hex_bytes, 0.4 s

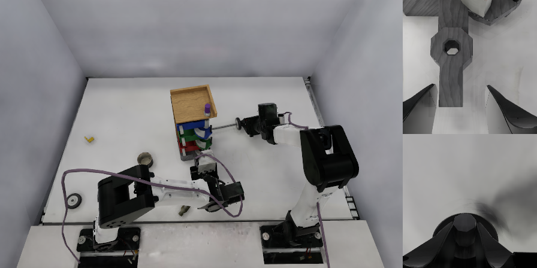R 194 813 561, -11 71 69, 19 70 -69, 17. L 11 803 324, -18 48 86, 98 -1 21, 40. Camera 852, 1 85 53, 100 -1 0

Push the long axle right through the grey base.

800800800800800800FFF8397F37F381F81780592A
